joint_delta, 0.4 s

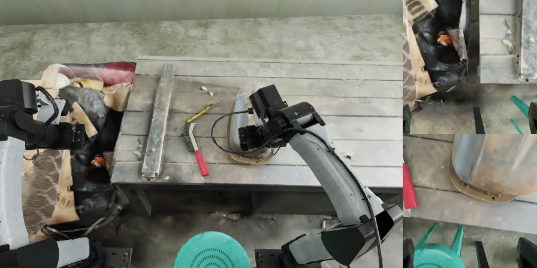R joints 25 87 96 -77 7 16, 307 -187 249, 38 5 -92, 14 -99 0, 83. L joints 14 77 97 -84 5 11, 272 361 296, 45 2 -89, 3 -100 -1, 98. Camera -83 -7 846, 57 -2 -82, 0 -100 2

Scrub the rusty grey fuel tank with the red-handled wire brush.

R584580552520529572499
